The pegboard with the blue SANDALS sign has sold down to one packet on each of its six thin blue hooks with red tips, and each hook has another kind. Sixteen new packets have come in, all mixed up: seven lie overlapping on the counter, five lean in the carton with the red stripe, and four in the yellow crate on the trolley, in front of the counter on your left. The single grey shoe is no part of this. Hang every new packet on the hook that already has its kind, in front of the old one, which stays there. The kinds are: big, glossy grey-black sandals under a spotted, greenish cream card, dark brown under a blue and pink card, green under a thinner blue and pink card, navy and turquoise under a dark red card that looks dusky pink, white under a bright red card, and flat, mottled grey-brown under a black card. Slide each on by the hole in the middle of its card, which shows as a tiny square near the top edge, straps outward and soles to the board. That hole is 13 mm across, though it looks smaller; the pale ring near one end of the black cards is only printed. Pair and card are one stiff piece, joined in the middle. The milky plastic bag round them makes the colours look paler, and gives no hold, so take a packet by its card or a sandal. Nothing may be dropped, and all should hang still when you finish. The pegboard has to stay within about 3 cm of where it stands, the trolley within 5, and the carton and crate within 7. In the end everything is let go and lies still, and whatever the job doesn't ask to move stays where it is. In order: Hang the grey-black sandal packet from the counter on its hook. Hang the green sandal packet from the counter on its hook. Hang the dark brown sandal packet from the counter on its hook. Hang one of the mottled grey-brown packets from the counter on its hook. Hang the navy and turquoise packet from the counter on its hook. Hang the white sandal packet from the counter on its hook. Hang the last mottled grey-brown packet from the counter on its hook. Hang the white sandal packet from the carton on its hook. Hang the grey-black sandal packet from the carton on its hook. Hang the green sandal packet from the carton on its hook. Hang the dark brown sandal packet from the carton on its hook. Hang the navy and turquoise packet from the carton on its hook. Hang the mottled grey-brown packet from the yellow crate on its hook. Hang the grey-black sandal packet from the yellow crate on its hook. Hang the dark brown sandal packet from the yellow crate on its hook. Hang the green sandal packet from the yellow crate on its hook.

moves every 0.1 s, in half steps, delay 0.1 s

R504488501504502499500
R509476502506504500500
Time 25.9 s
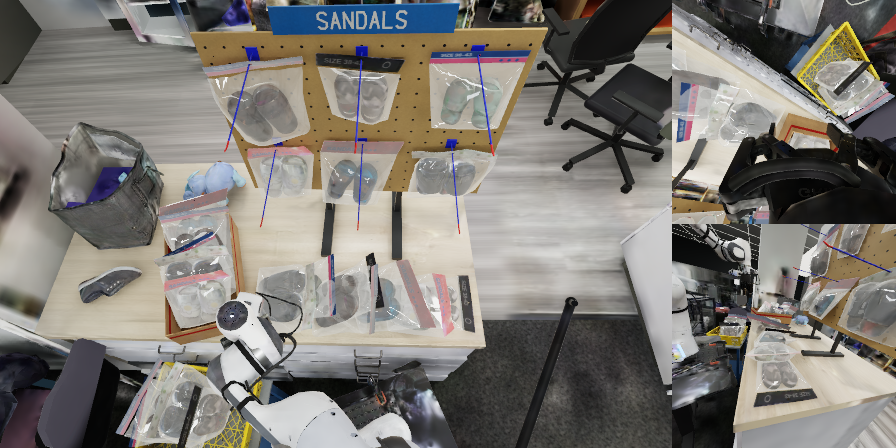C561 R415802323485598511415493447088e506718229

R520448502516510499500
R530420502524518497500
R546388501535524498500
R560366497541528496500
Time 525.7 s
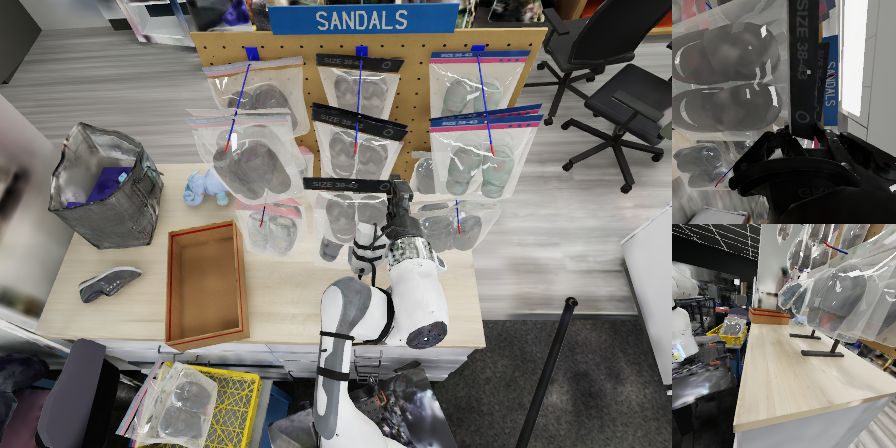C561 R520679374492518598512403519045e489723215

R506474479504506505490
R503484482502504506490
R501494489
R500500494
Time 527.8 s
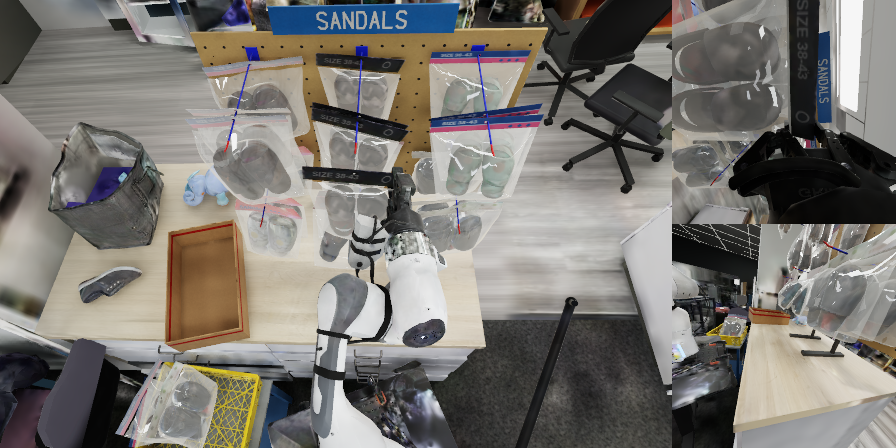C561 R520672375495517598514403518045e488722217

R503470532
R503476524
R501480518
R501482516
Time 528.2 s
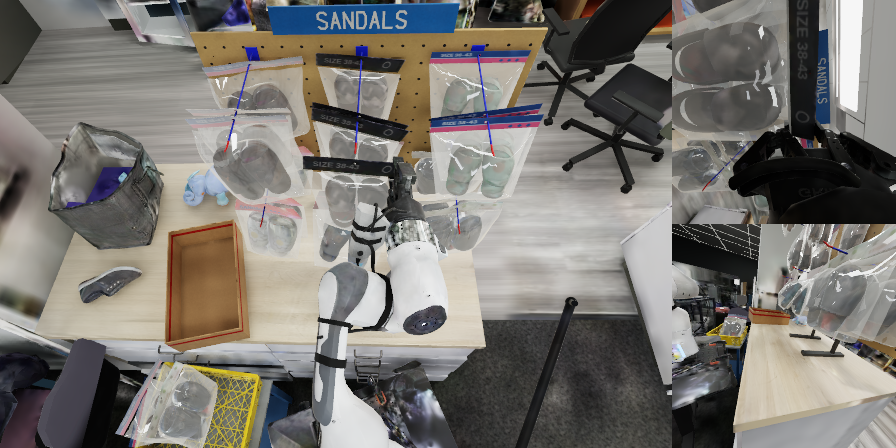C561 R520669378495517598514403518045e489721221

R500484513
R501486510
R500488506
R500488506
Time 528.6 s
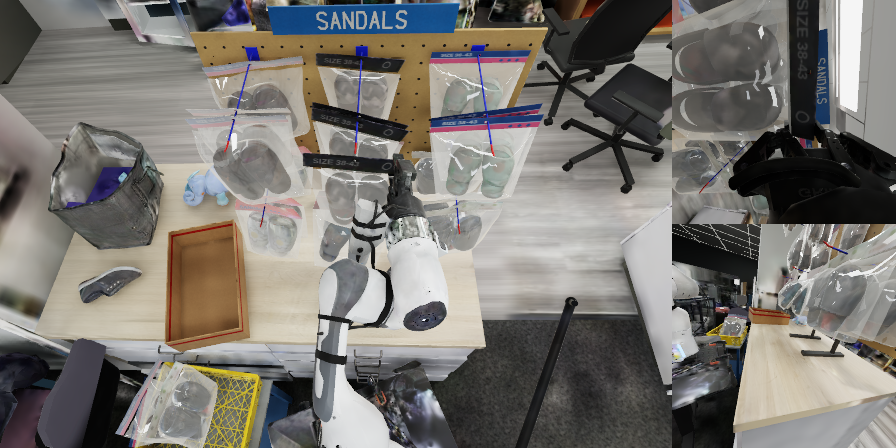C561 R521669380495517598514403518045e490720223

R499488504
R499488504
R501490504
R501494504
R501498504
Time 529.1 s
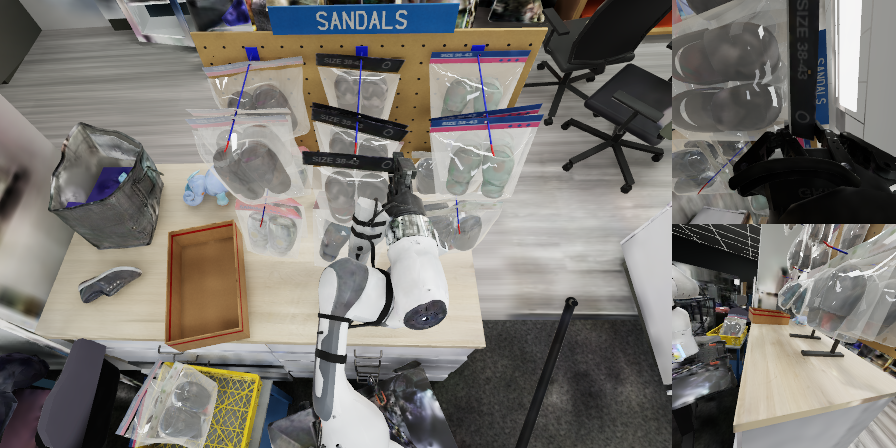C561 R520667380495517598515403518045e490720223

hold
hold
hold
hold
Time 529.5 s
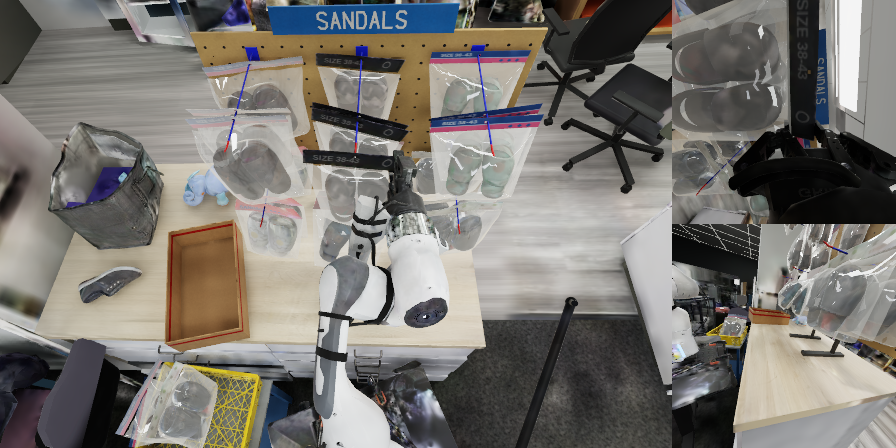C561 R521667381494517598515403518045e490720224

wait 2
R500500500
R501500504
R500500506
R501498510
R502498512
R502498514
R502498514
R502496514
R504496513
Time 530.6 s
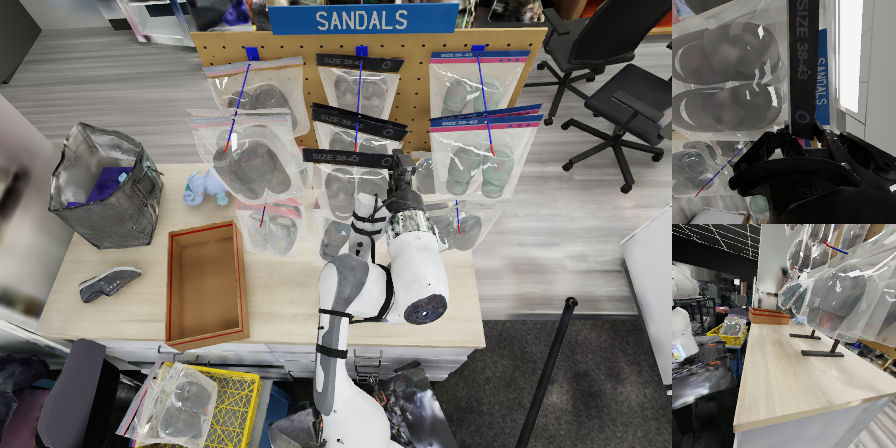C561 R520668382494517598515403518045e490719225

R505496515
R505496515
R503498516
R503498516
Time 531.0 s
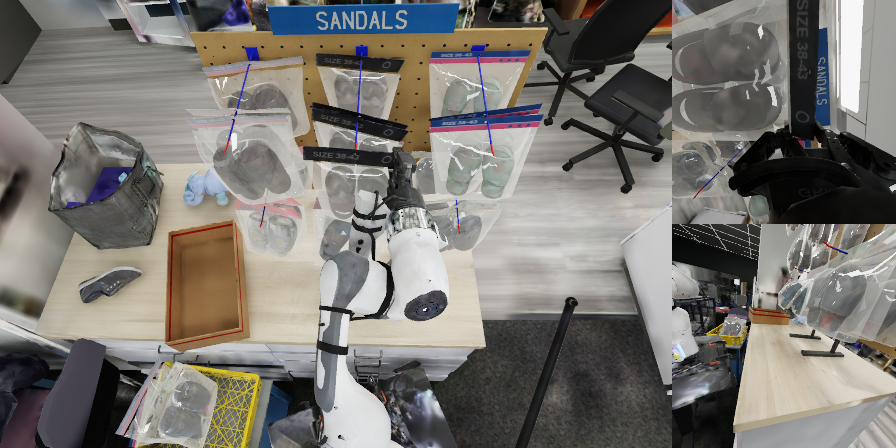C561 R521668383494518598515403518045e491719226

R502498514
R503496511
R505496509
R504494507
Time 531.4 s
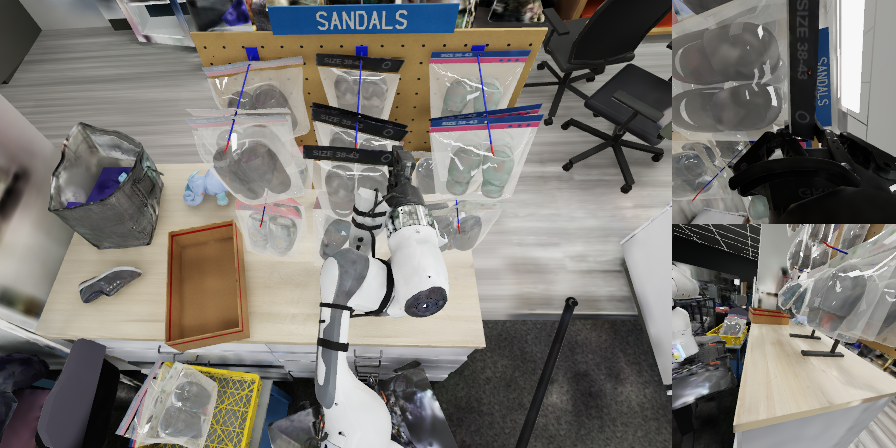C561 R520668385494518598515403519045e491719227

R504494507
R504494505
R504496505
R501498504
hold
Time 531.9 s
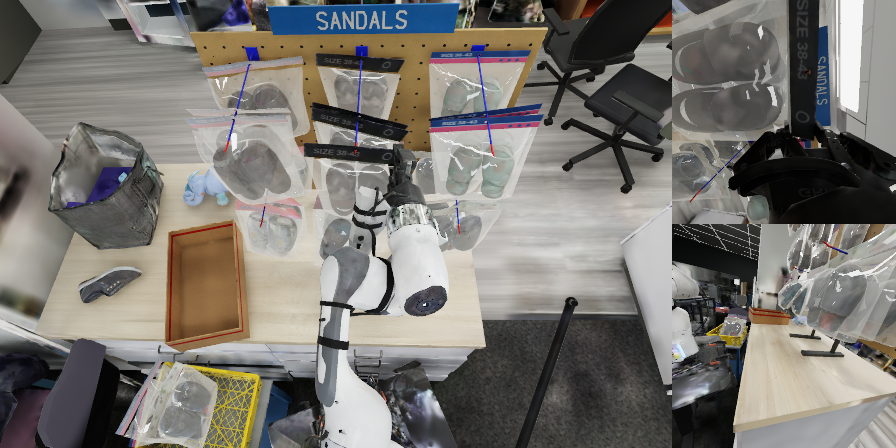C561 R521668385494517598515403518045e491719228

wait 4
R499500502
R500502506
R500502515
R501504523
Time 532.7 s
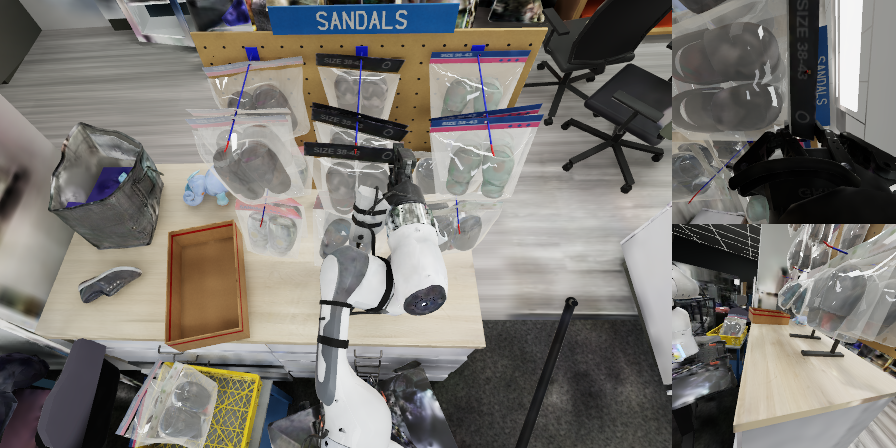C561 R521668386495517598515403518045e491719228

R502504535
R502504543
R503502553
R503500558
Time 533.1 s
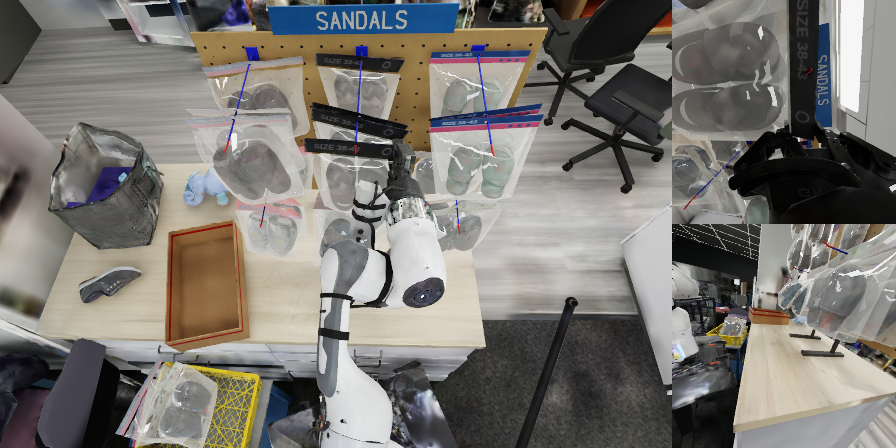C561 R521669390495517598515403518045e492718231

R504498561
R504496563
R506494546
R507494544
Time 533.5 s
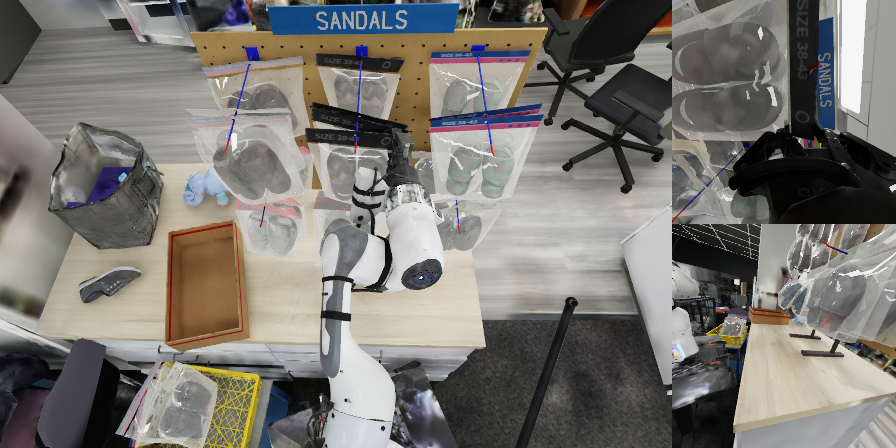C561 R521669398495517598514403518045e495717238

R505494538
R505494536
R502494527
R503496524
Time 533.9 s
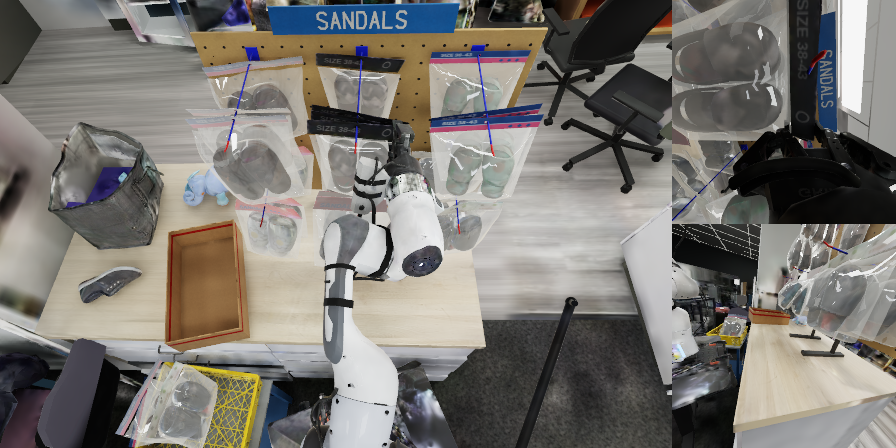C561 R522669403495517598514403518045e496716243

R502496522
R502496522
R502498522
R502500522
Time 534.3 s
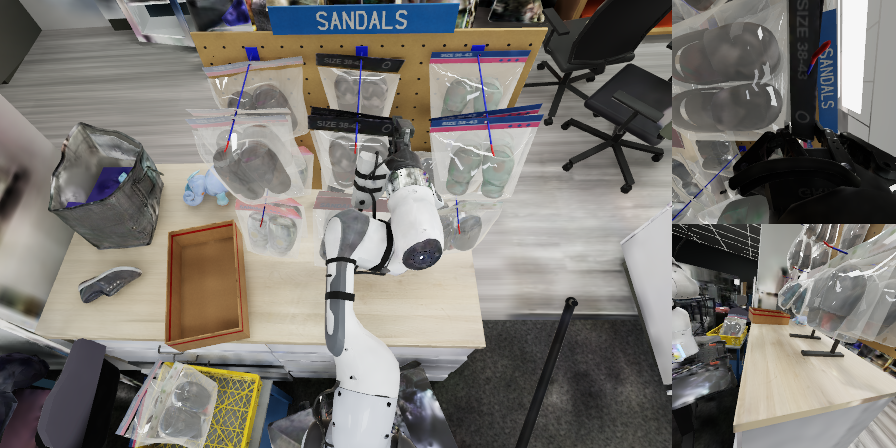C561 R522669406494517598515403518045e497716246

R502502522
R501502518500500500522
R502500512500500500522
R500500508500500500522
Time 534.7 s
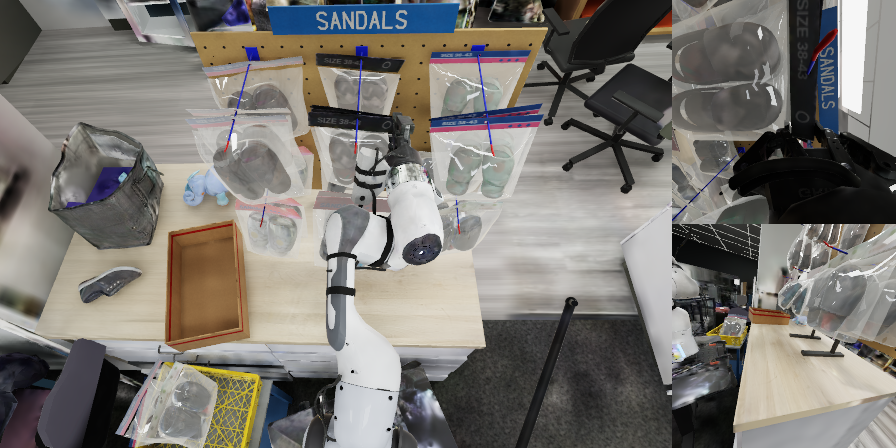C561 R522669409494517598515403517049e498716248

R501502504500500500515
R501506502500500500506
R499508502
R499508502
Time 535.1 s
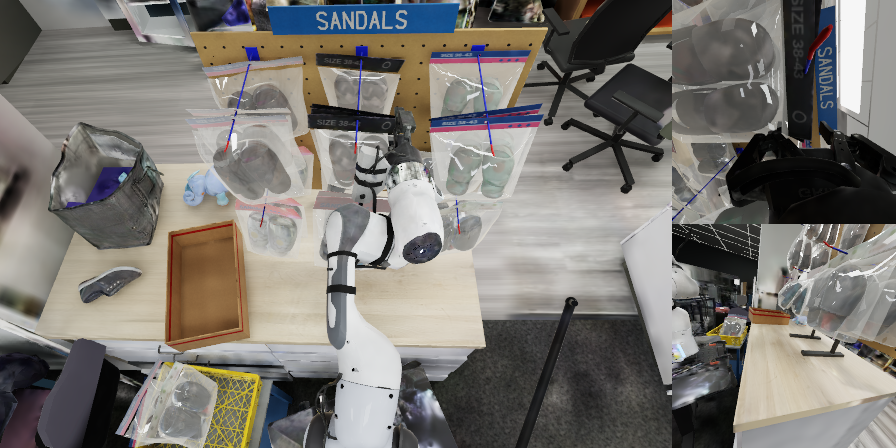C561 R522668409495516599515403517067e498716249

R499506502
R500506500
hold
hold
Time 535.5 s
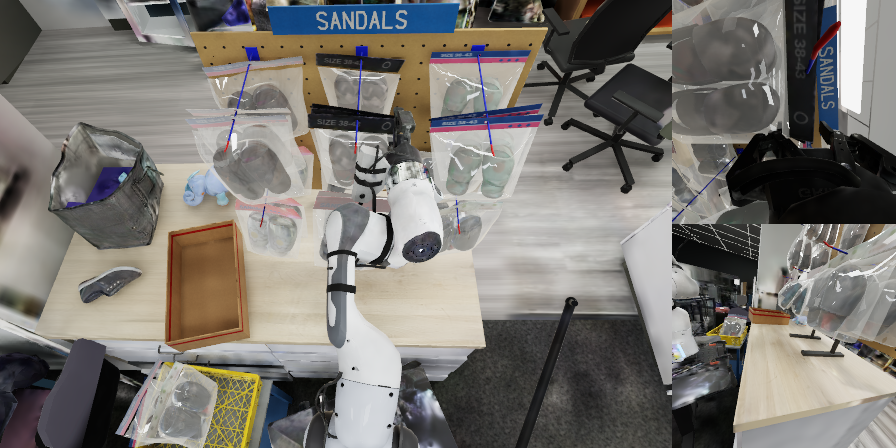C561 R522669410494516599515403517067e498716249

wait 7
R499500496
R499498496
hold
hold
hold
hold
hold
hold
R500502492
R498500486
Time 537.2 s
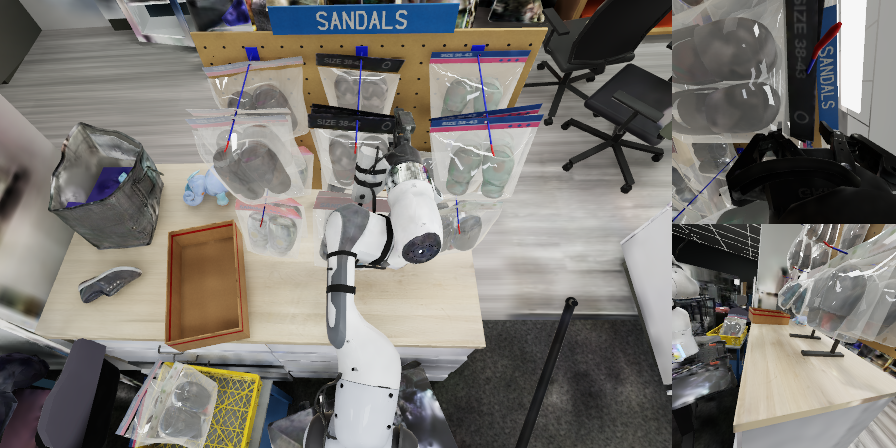C561 R522669409495516599515403517067e498716248

R497500461
R496500439
R495502414
R494504397
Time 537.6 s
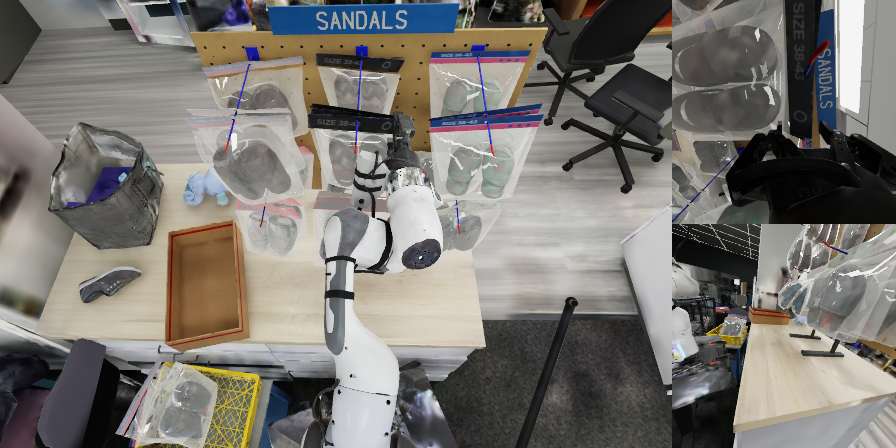C561 R522668405495515599515402516067e497716244

R492510396
R481516395495498497500
R473520397495498497500
R469522403494498495500
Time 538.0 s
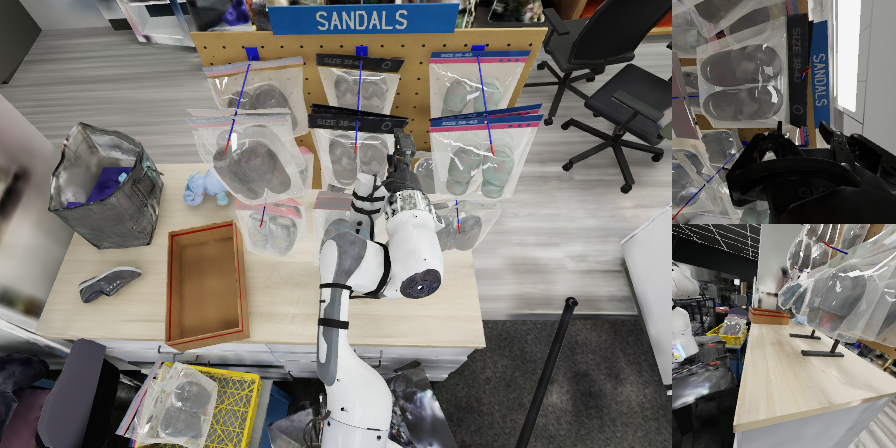C561 R520667390496515599514402516067e491718231

R455528411496496493500
R444532417495496491500
R438536425495496491500
R425540433495496489500
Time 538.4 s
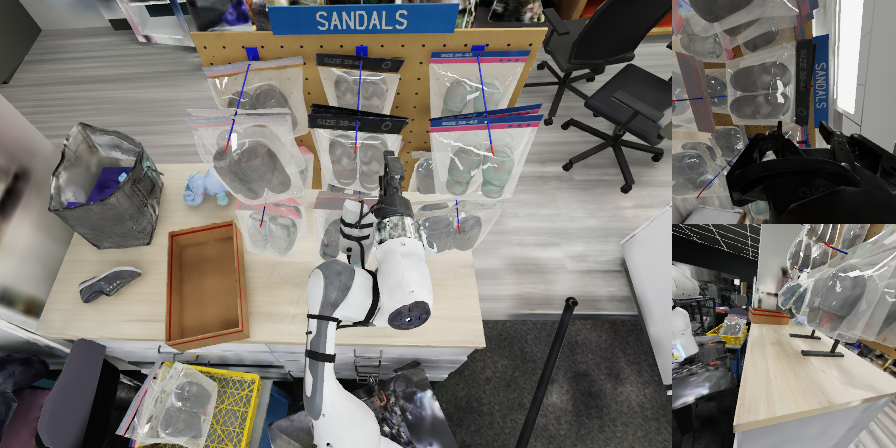C561 R513670378496516599510402517067e486722220

R420542441494496487500
R417542446494496487500
R437532458495498489500
R440532460495498489500
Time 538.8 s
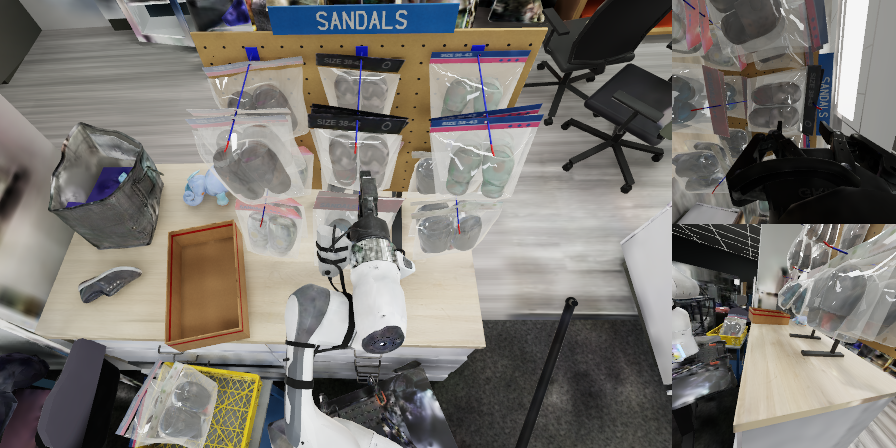C561 R502675371494517598505402518067e482726212

R440534461492498488500
R432538460492498486500
R444530467493498490500
R442530465493500490500
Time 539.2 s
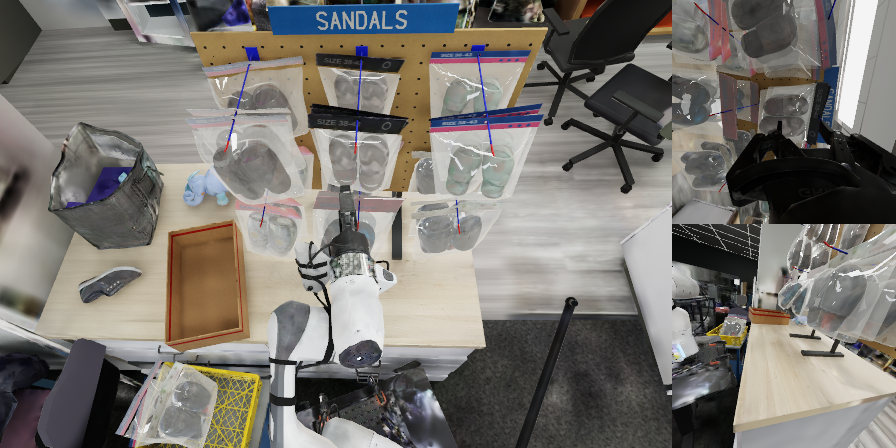C561 R492680366493520598498402520067e478730206

R438532466491498490500
R427536466491498490500e490528466
R443528471491500492500
R439530472491498492500
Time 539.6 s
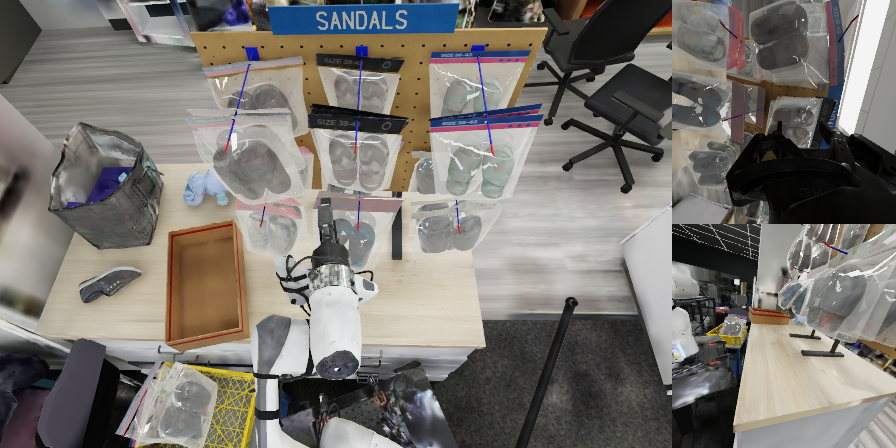C561 R483685362493523597491403523067e475734202

R433534472489496493500
R423538473487494491500
R437528477489496493500
R434528480489496493500
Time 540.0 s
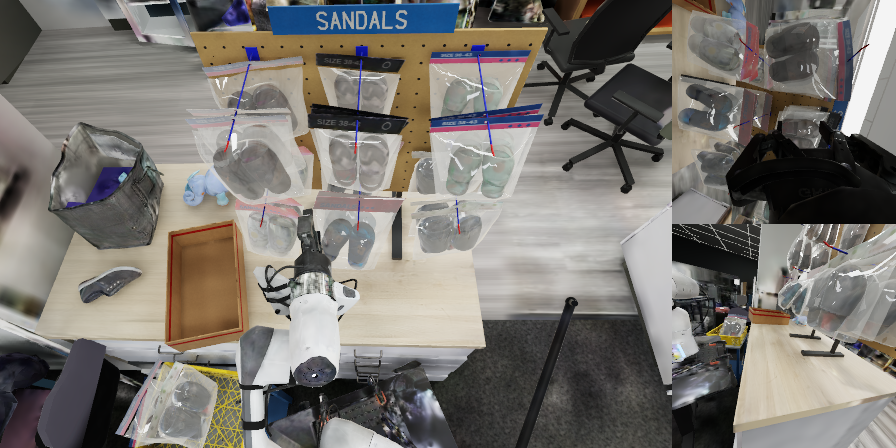C561 R473691359492528596485405527067e473738199

R430532483489496493500
R420538484487494491500
R435528486489496493500
R433528487488494493500
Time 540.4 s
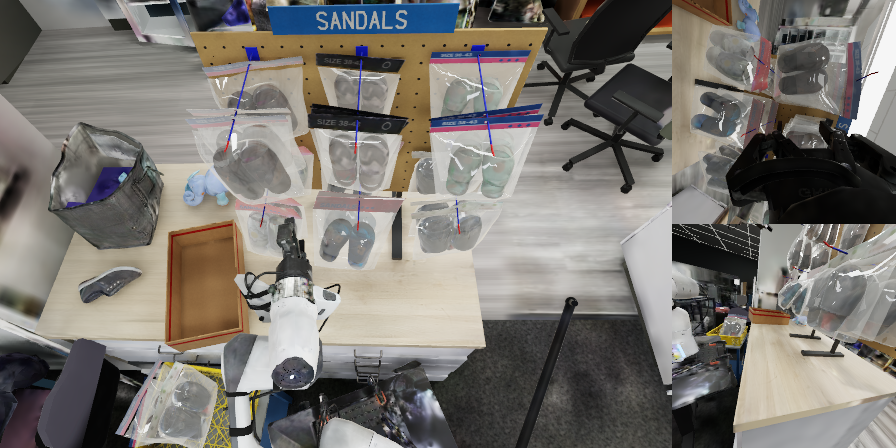C561 R463698358491533594479407531067e471740197

R431530487486494494500
R422536490485492492500
R435522492488494493500
R431522493488494493500
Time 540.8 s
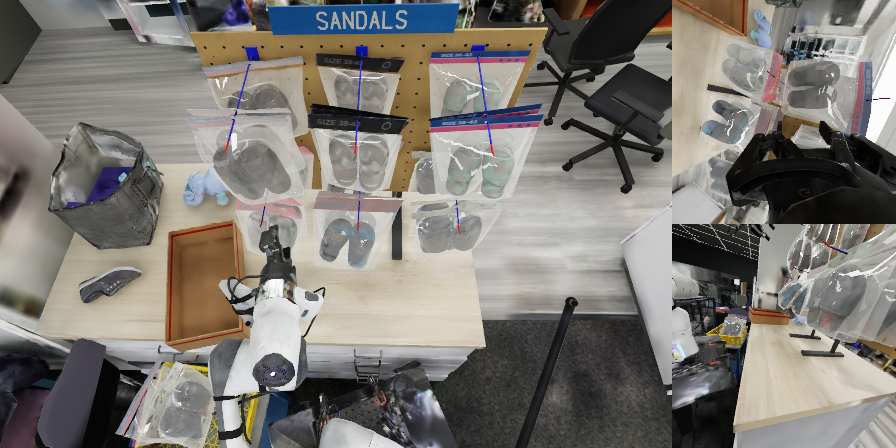C561 R453705357489540591473411536067e470741197

R426522497486492494500
R416528498483490493500
R429516500486492496500
R426518503484492496500
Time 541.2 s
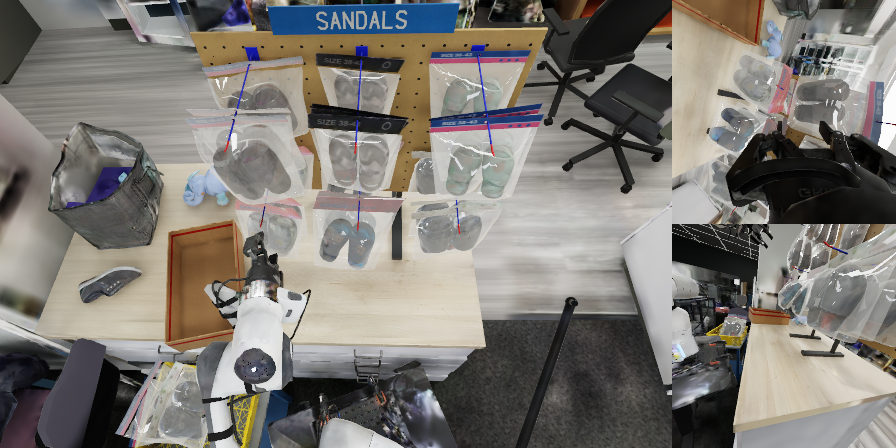C561 R444712356488546588467414540067e469741197

R423520507484490494500
R413526509481490493500
R428514509484492496500
R428514509484492496500
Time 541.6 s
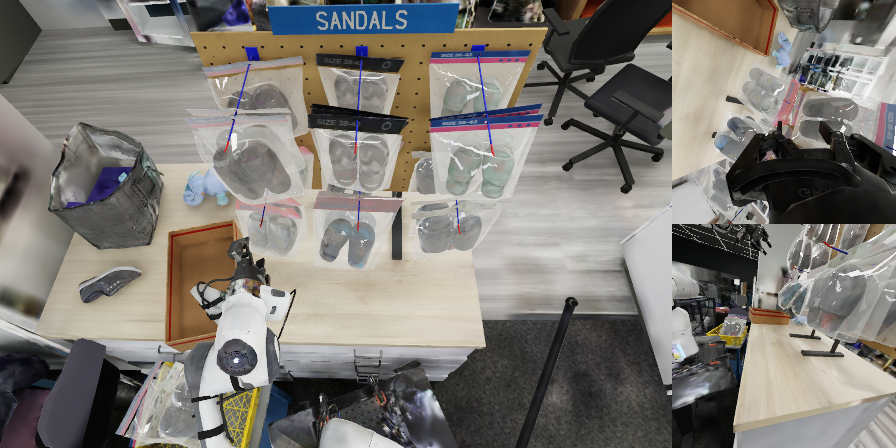C561 R433719357486553584462419545067e468739199

R426516510484490496500
R417524510482490495500
R432514510486492496500
R430514511486492496500
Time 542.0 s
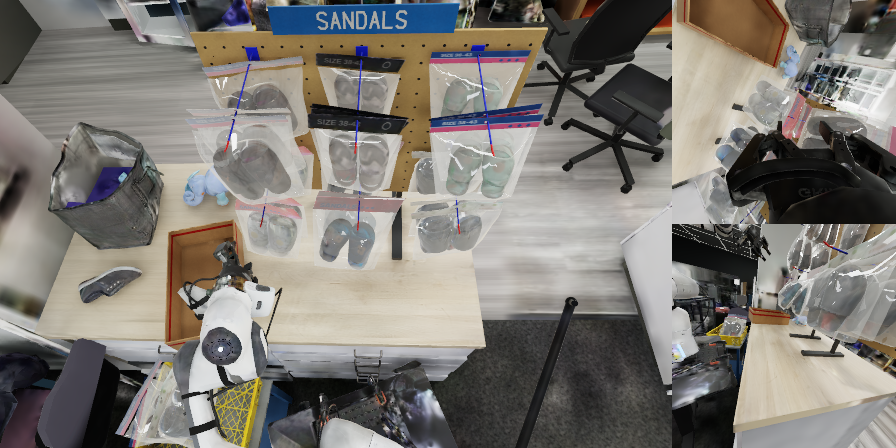C561 R423726357483560578456424548067e469737202

R428516509484492496500
R419522508482492497500
R431510508487494498500
R431512508487494498500e512464553
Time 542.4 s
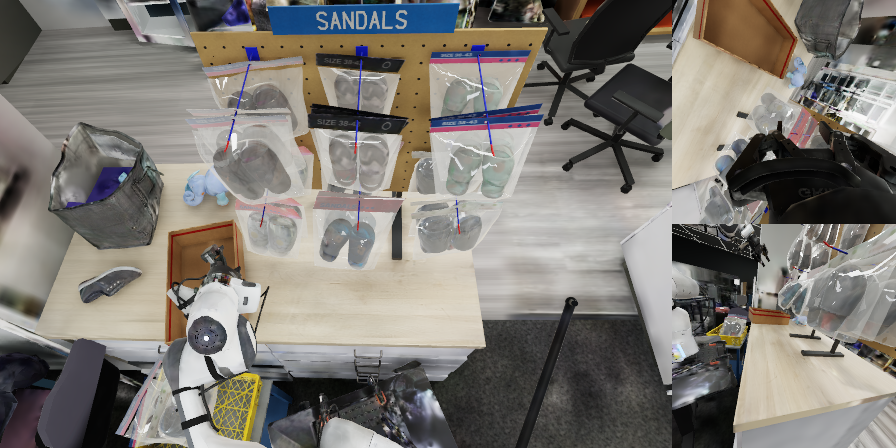C561 R414734358481566573452429552067e468734206

R429514507485492498500e513464557
R418522504482490497500
R431512506485492498500
R430512504487492500500
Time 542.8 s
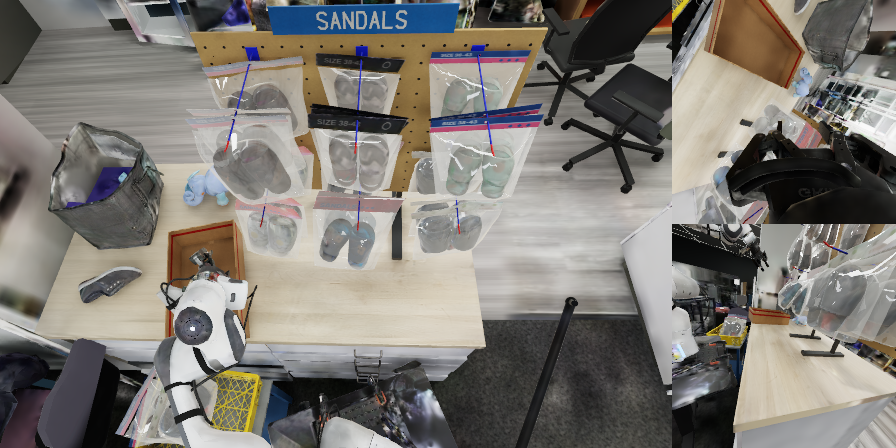C561 R404741358480571567447434554067e468731211

R428514503485490500500
R418522499485490498500
R433510499487492500500
R430510498487492500500
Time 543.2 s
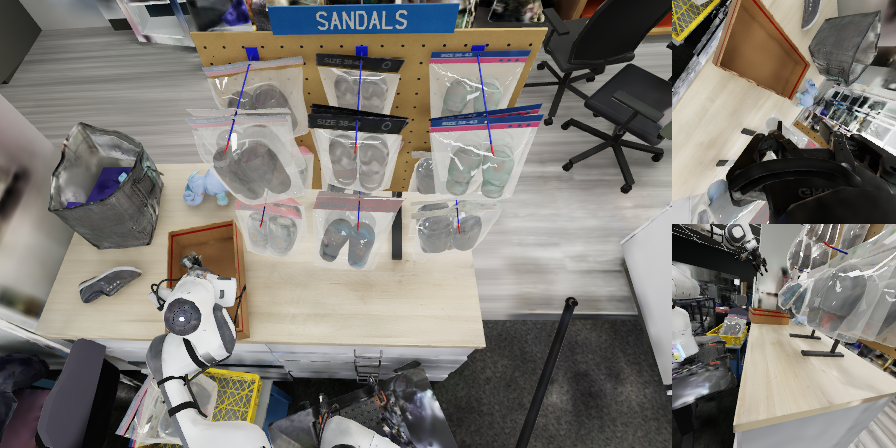C561 R395749357478576561443439555067e468729217

R429512494488490502500
R420520491485488500500
R433508493488490502500
R433508491489490503500
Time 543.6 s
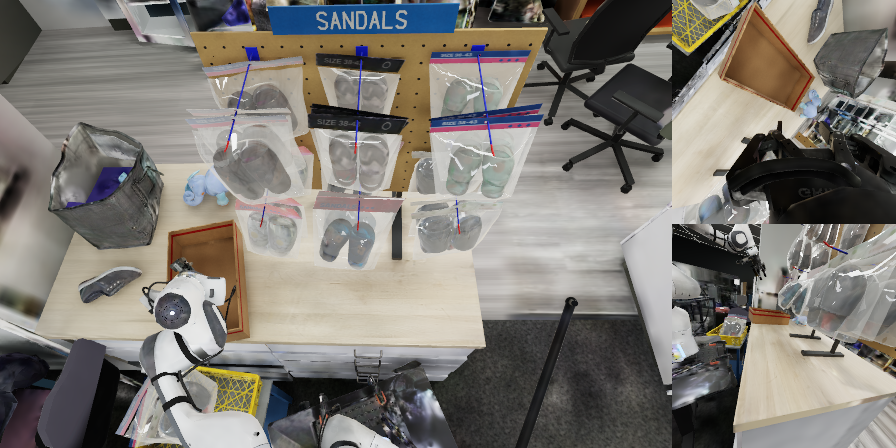C561 R386757356476580554439444556067e467727222

R430510488489490503500
R422518484487488504500
R434506489490490503500
R433504487491490505500
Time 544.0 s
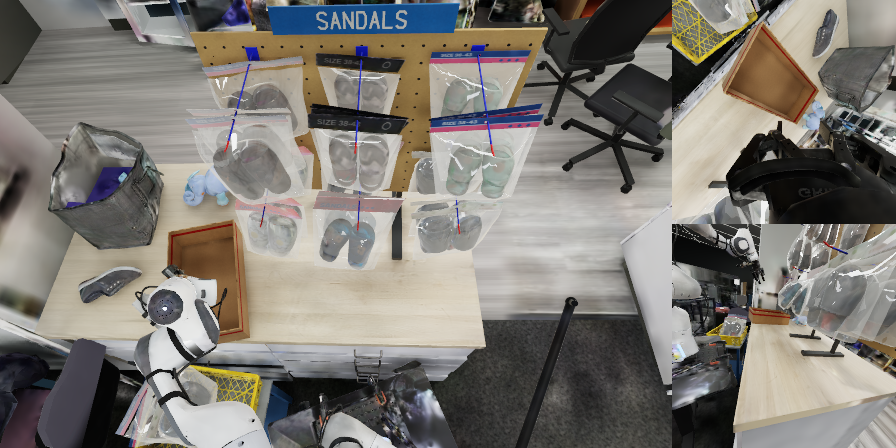C561 R377765354473584547435448556067e466726227

R430504483492488507500
R421512480490486509500
R435498484492488509500
R434500482493486511500
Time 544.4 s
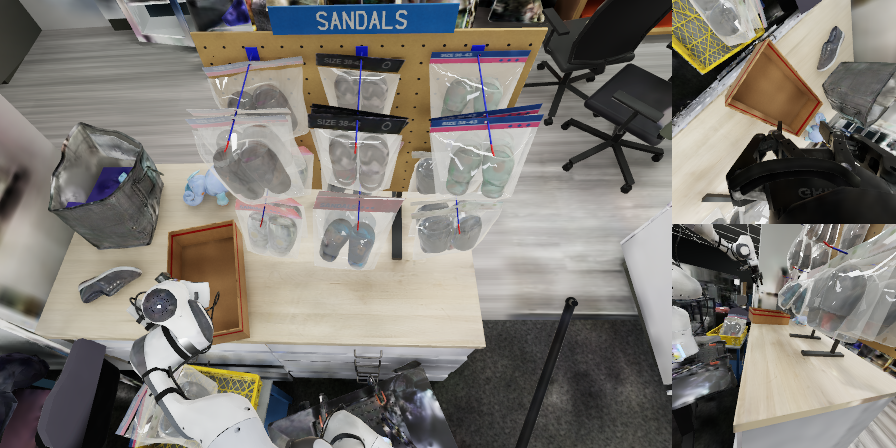C561 R369773350471587540432452555067e465726232

R431500479493484512500
R421508474491482513500
R435496478495484512500
R434498476496482514500
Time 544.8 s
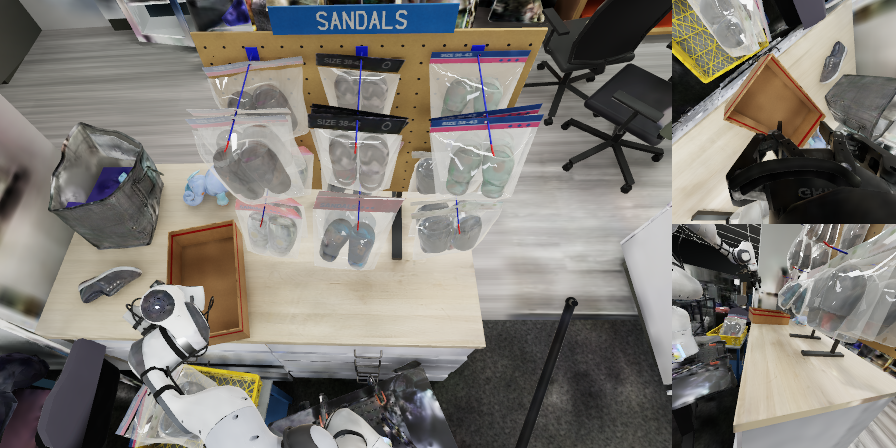C561 R362781347468588534429454553067e464725237

R433498470496480514500
R424510462493478517500
R437498471496482514500
R439502470496480516500
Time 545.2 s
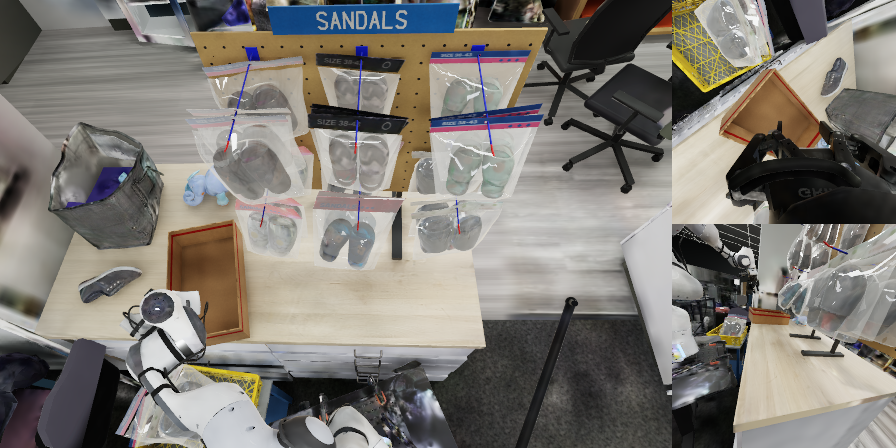C561 R354789342463589528426454550067e463726239

R440506466497478518500
R433514457496476520500
R443502465497480518500
R445504462498480520500
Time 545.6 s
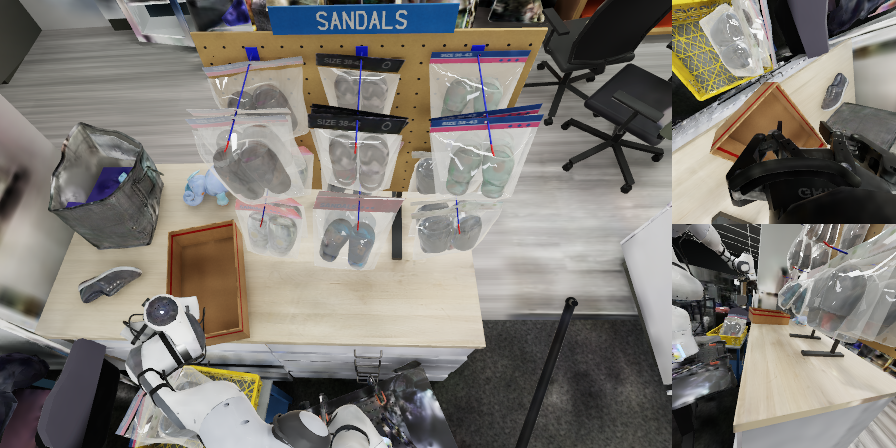C561 R348798337458588521424453545067e461727241

R442504459498478520500
R438512452496476522500
R449498461499480519500
R451500461500480521500
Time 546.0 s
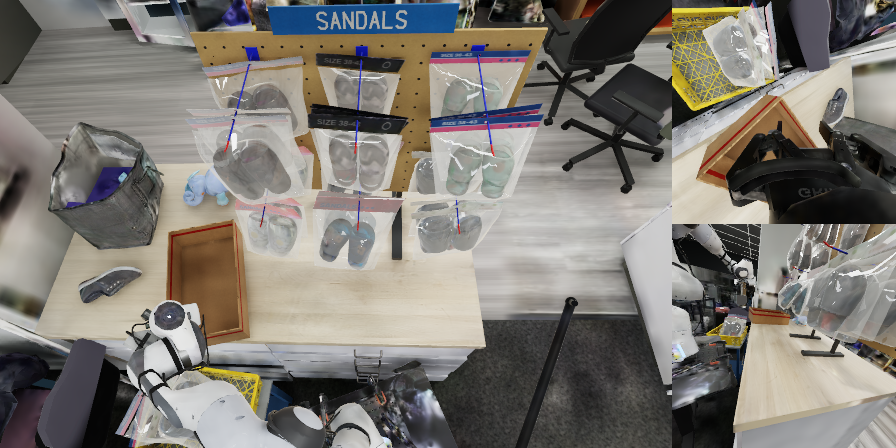C561 R343807331452587514423451540067e459728243

R450504459502480522500
R446510453501478523500
R448518451502478522500
R448522453503478524500
